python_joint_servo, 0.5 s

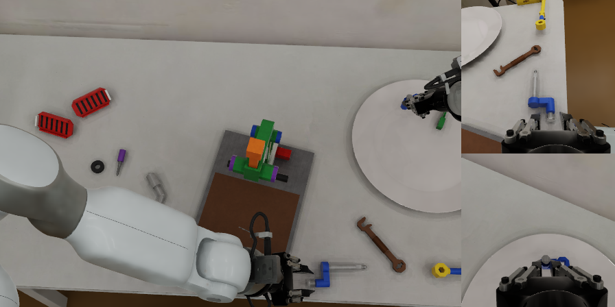R joints 18 52 -87 41 83 -25 -28, 730 -328 76, 44 26 -86, 52 -85 1, 16. L joints -18 -75 103 -97 -71 12 -13, 342 -134 32, 15 -61 -78, -99 -10 -11, 33. Camera 113 -1 1092, 42 3 -91, 8 -100 0
right.servo_j([0.317, 0.913, -1.522, 0.715, 1.444, -0.432, -0.487])
right.gripper.move(0.016)
left.servo_j([-0.320, -1.307, 1.791, -1.694, -1.242, 0.214, -0.235])
left.gripper.move(0.033)

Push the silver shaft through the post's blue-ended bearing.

right.gripper.move(0.000)
left.servo_j([-0.261, -1.318, 1.748, -1.645, -1.206, 0.241, -0.224])
left.gripper.move(0.031)
